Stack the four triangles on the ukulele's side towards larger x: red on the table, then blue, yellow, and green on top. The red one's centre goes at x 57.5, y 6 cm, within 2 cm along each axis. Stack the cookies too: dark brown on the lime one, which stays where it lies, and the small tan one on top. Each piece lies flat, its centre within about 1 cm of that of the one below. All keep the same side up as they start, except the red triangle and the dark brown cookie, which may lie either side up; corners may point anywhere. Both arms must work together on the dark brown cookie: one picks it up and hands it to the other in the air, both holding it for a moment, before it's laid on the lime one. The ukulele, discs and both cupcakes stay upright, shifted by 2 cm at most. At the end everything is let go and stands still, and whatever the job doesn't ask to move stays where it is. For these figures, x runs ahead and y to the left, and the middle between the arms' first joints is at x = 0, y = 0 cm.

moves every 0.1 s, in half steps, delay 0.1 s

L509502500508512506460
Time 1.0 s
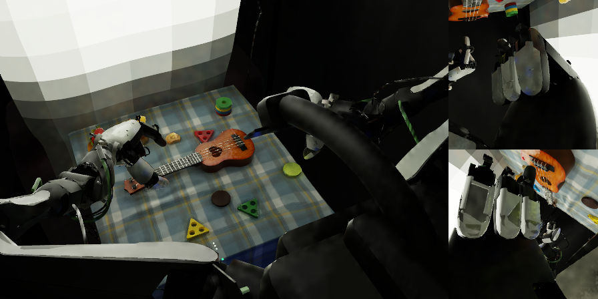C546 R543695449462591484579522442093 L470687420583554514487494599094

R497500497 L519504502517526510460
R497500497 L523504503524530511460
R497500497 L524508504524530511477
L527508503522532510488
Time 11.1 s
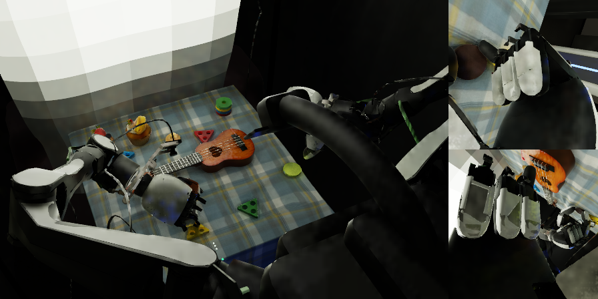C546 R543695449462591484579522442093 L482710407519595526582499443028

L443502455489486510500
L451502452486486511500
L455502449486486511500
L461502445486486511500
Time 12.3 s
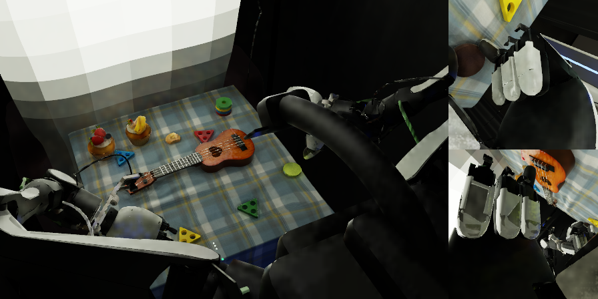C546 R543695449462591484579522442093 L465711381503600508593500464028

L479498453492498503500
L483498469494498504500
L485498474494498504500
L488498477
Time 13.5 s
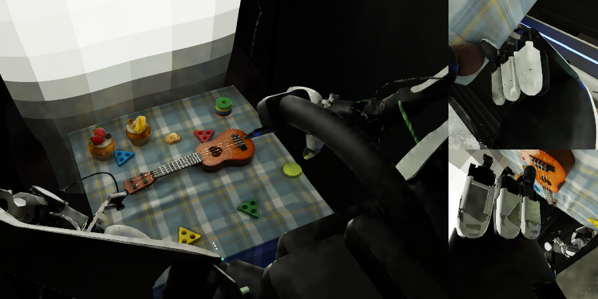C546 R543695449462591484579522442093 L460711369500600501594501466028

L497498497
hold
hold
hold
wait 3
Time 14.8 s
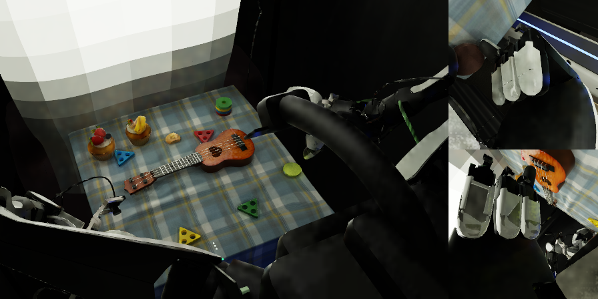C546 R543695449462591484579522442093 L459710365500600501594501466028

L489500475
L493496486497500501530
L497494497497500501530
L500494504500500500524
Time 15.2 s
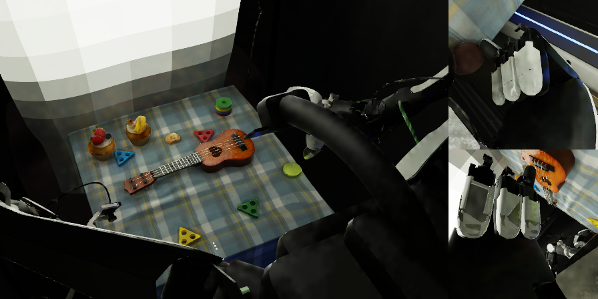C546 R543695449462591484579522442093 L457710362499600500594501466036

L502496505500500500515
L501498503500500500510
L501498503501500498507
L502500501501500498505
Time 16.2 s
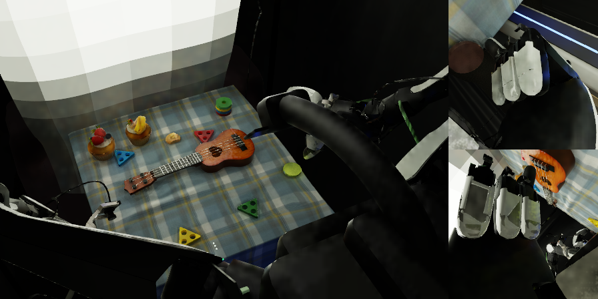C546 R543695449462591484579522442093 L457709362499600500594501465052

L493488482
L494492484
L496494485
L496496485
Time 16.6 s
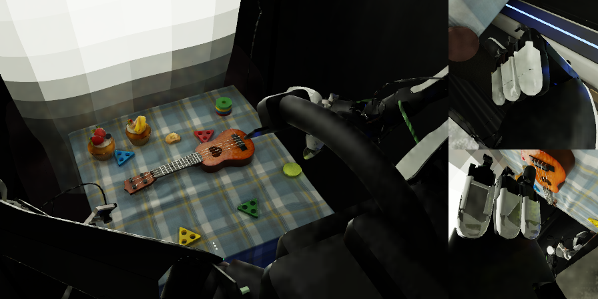C546 R543695449462591484579522442093 L456707358499600500594501465052

L498496490
L498498495
hold
hold
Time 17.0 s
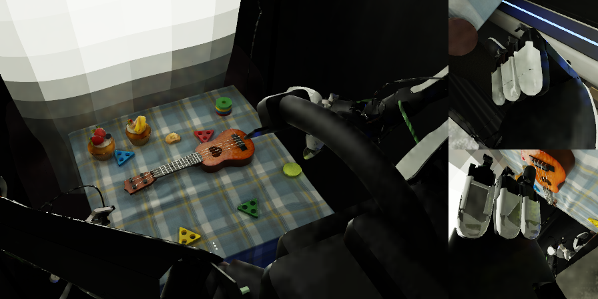C546 R543695449462591484579522442093 L455707357499600500594501465052

hold
L504504502
L507512503
L505518502
L504524500
L503524499
L500524500
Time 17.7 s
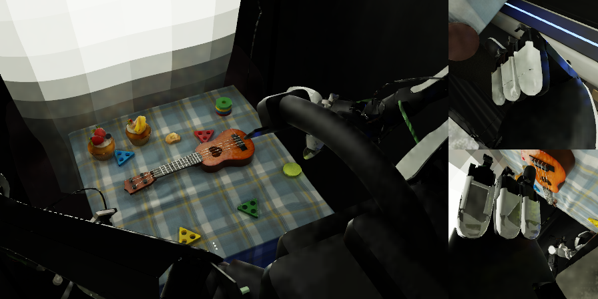C546 R543695449462591484579522442093 L456709357499600500594501465052

L502516501
L502512501
L502506501500498500495
L500504500500498500495
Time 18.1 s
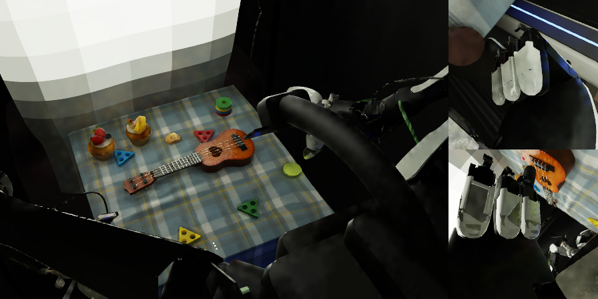C546 R543695449462591484579522442093 L456712357499600500594501466052

L500502500500500500495
L500502500498500499495
L502502501500500500495
L499502502500500500495
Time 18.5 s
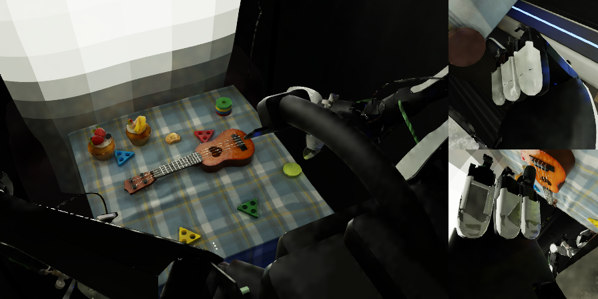C546 R543695449462591484579522442093 L456712357499600500594501466049

L500500500500500500495
L500500500500500500495
L502500501500500500495
L502500501500500500495
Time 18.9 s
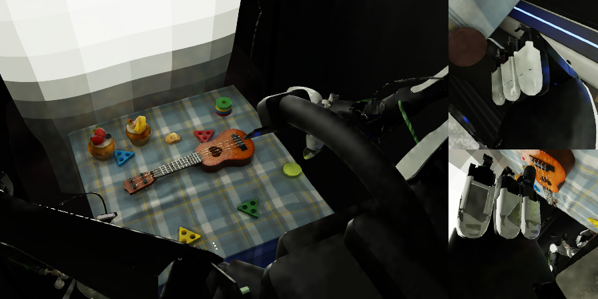C546 R543695449462591484579522442093 L456712357498600500594502466044

L502500501500500500495
L503500499498500499495
L503500499498500499495
L502500501500500500495
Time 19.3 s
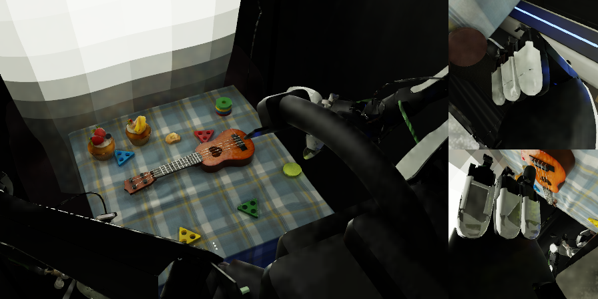C546 R543695449462591484579522442093 L455712357498600500594502466043

L502500501500500500509
L502492501
L504484500
L504464500
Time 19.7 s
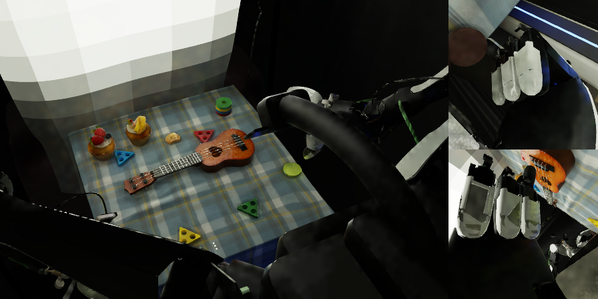C546 R543695449462591484579522442093 L456712357498600500594502466043

L504448502
L501460503
L497482503
L497496501
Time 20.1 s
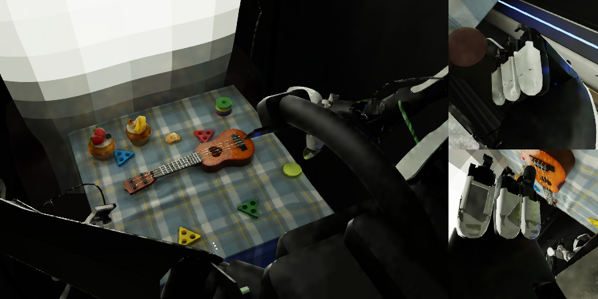C546 R543695449462591484579522442093 L456705357499600500594501467043

hold
hold
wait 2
R498470499495498506477 L519472522505496494500
R496438498488496512477 L533444543510492487500
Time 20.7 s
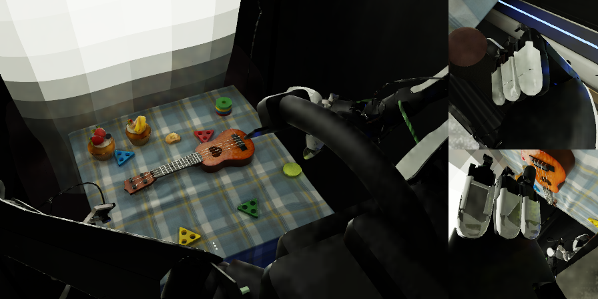C546 R543695449462591482579522442091 L457704357499600500594501467043

R494430504485494519483 L544432559519486476500
R495440506481496522493 L543436561523482473500
R489456504481494522500 L538450552520484474500
R480464500483494523500 L537458549518486475500
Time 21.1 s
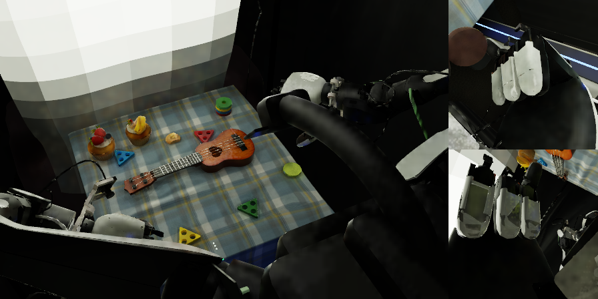C546 R540683447450580467578525442072 L465693368514598512597489476043

R484476502489496515500 L528472536512488483500
R478484495486494516500 L531478538512488483500
R471484487482492521500 L539476546516488479500
R474490489486494516500 L533480539513490482500
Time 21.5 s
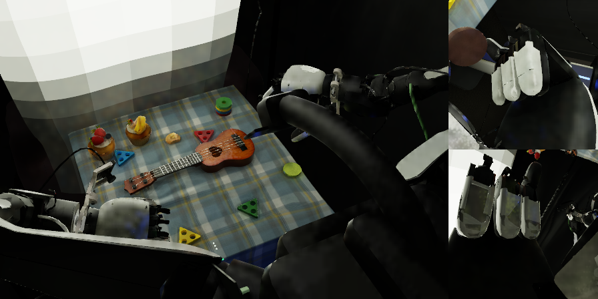C546 R536678445441568456576528441072 L471687377525594524596479483043

R473494488486494518500 L535484535513490482500
R467494485479494522500 L541478547516486479500
R473496488484494517500 L536482538511488481500
R471498487484494517500 L537484536511492481500
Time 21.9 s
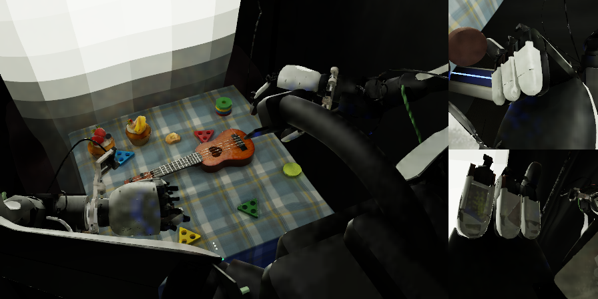C546 R530676443435554447574531441072 L477682386534587536594467490043

R466496483480492520500 L541478547516488479500
R472498485484494517500 L537482540513488480500
R470500484484494517500 L541484536511490481500
R466496483480494520500 L544480544514488478500
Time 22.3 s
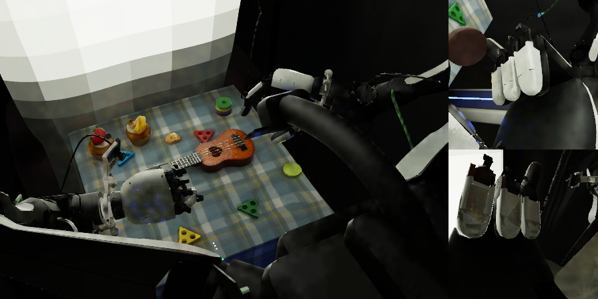C546 R525675440432539439573534440072 L483678394541578547590457493043

R473498486484494517500 L538482539513490482500
R471498483484494517500 L540484538513492480500
R467494481479492522500 L545478546515488476500
R472496483484494517500 L539482539512490479500
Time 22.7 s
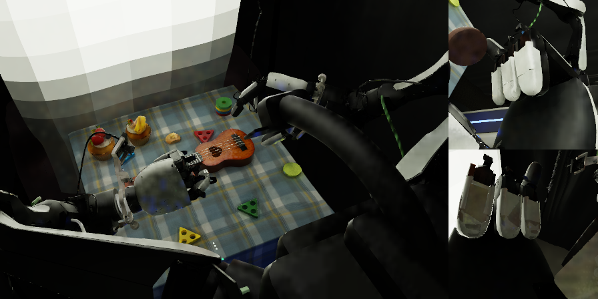C546 R519673437430522432571535439072 L489674402546567559584446496043

R473500482484494517500 L541484536511492481500
R474496480482494516500 L539482539513490482500
R475496482484494517500 L539482541513490482500
R484500486491496511500 L530492522508496488500
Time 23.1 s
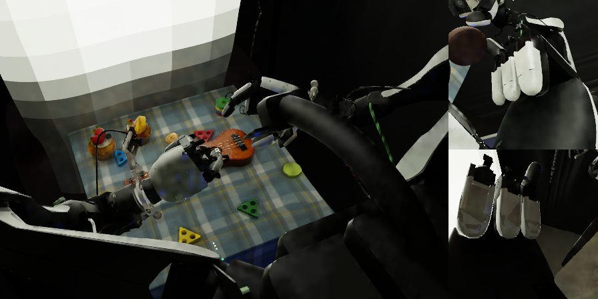C546 R514671434431506428569537437072 L496670410548555568577436497043

R488498488492498508500 L523494517505498489500
R489496486493498506500 L518492519506496492500
R487494485493498506500 L516490523506494492500
R488496484493498506500 L516492518506496492500
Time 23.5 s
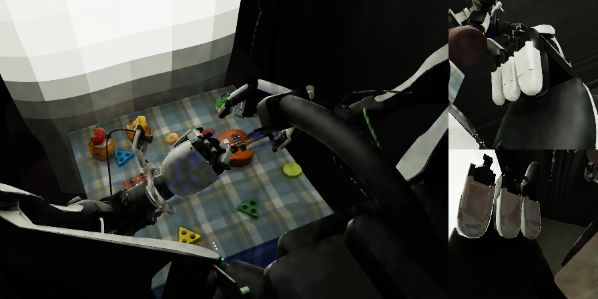C546 R512671432432499427568537437072 L500668414550548572572431496043

R490496487493498506500 L513494515503496493500
R491496490496498505500 L511496514503496493500
R491496490496498505500 L511496514505496494500
R491496490496498505500 L512496512504498495500
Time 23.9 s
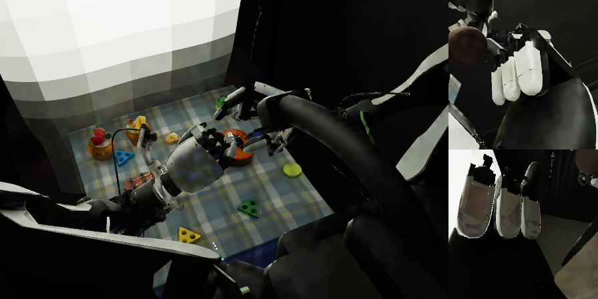C546 R510670429433495426568537436072 L502667417550544575570428496043

R491496490496498505500 L510496511504498495500
R494496493 L506496507
R497498497 L503500503
hold
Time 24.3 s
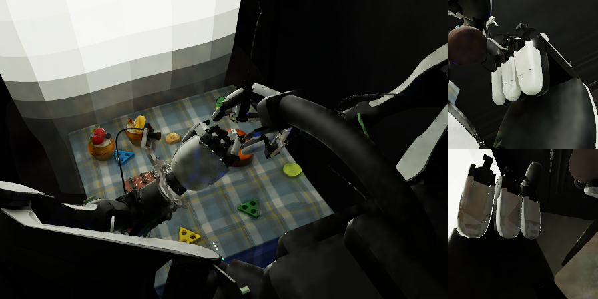C546 R509670428434492425567537436072 L504666418550542576568427496043

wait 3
R490496487500500500495
R485494476500500500495
R483492469499500502495
R487492475497500501495
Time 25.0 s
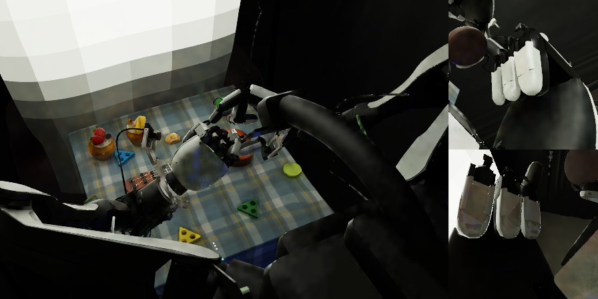C546 R507669425434492426567538436069 L504666418550541576568427495043

R488490482497500501495
R491492485500500500495
R494494489
R495494491
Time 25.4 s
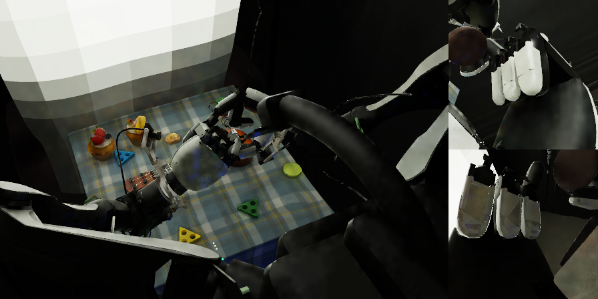C546 R505668422434490426567538436064 L504666418550541576568427495043

R493494490
R494494493
R497494492
R498496495
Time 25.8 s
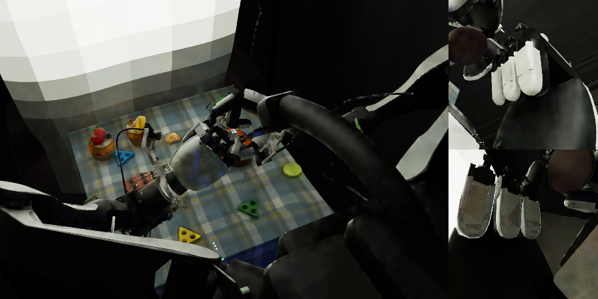C546 R504667420434490426567538436063 L504666418550541576568427495043

R499498497500500500495
R498498499500500500495
R499500502500500500495
R499498502500500500495
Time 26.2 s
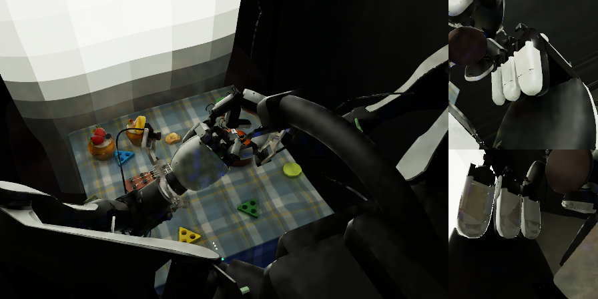C546 R504666419434490426567538436060 L504666418550541576568427495043

R499500502500500500495
R500500500500500500495
R500500500500500500495
R502500501501500498495
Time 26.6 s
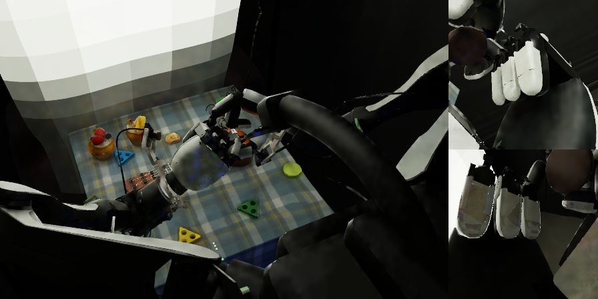C546 R504666419434490426567538436055 L504666418550541576568427495043

R501500503501500498495
R499500502500500500495
R500500500500500500495
R500500500500500500495
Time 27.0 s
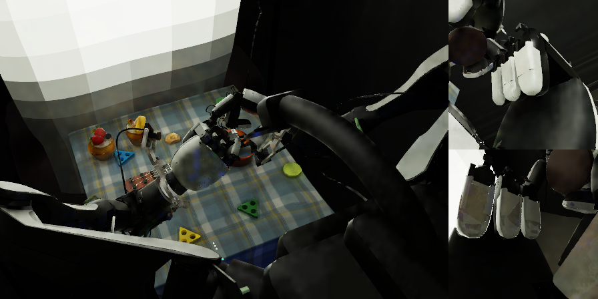C546 R504666419434490426567537436049 L504666418550541576568427495043

R502500501500500500495
R502500501500500500495
R502502501501500498495
R500502500501500498495
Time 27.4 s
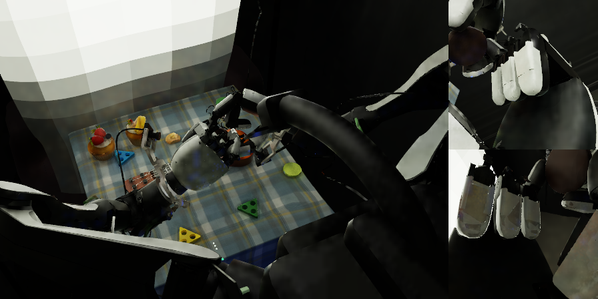C546 R504666419434490426567537436044 L504666418550541576568426496043

R499500502502500501495
R502500501502500501495
R502500501500500500495
R501500503501500498508
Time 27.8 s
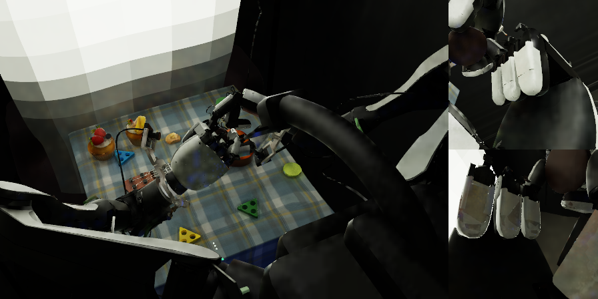C546 R504666419434490426567537436043 L504666418550541576568426496043

hold
hold
hold
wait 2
L500500500500500500524
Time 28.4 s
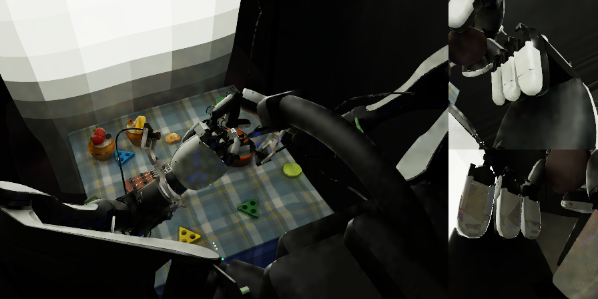C546 R504666419434490425567537436043 L503666419550541577568426496043

L498500499500500500524
L498500499500500500517
L500500500500500500510
L500500500500500500507
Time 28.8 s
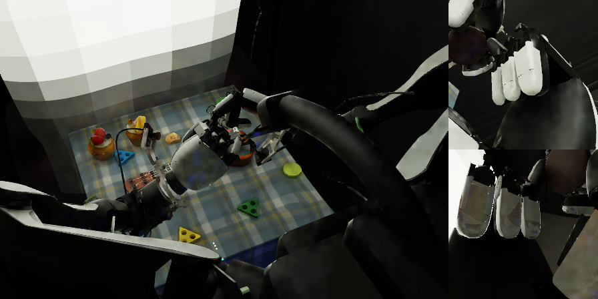C546 R504666420434491425567537436043 L504666418550541577567426496055

L500500500500500500505
L500500500500500500505
L500500500
L489492486500500500506
L478484471500500500505
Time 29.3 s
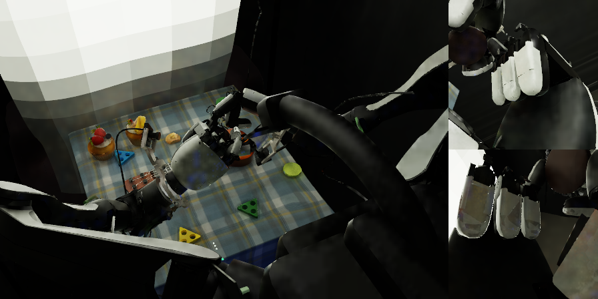C546 R504666420434491425567537436043 L503666418550541577567426496058

R504504506 L467472452500500500505
R510508513 L458468442
R527522527511500496500 L453472448493498510495
R542532534521498492500 L449480462488496521495
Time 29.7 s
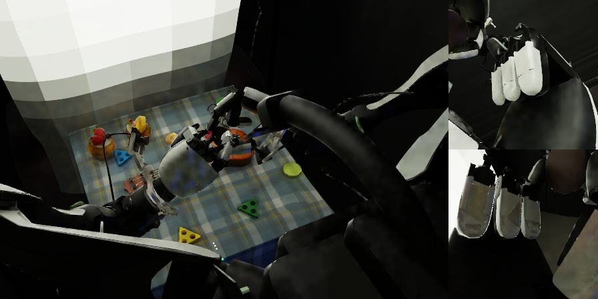C546 R505667421434491425567538437043 L498662410551541576567426495059

R544532533530496487500 L450490484483490529495
R540524533537498486500 L452498499481486533495
R535518529539498487500 L458502512479484532495
R535518529537496486500 L460504517478484530500
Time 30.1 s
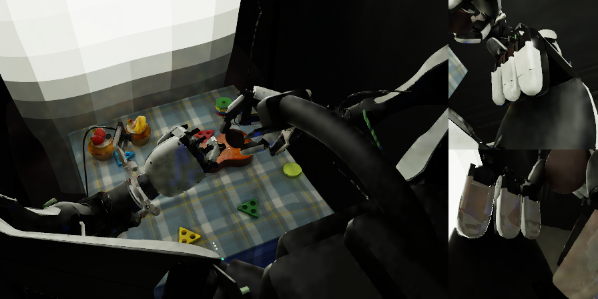C546 R512672426437512424572544447043 L491662407538559571579439508057

R534518526537496486500 L459506523475480526500
R534518528538496484500 L459508528475476522500
R534516526537496486500 L461508529475474517500
R534516528537496486500 L465510528475474513500
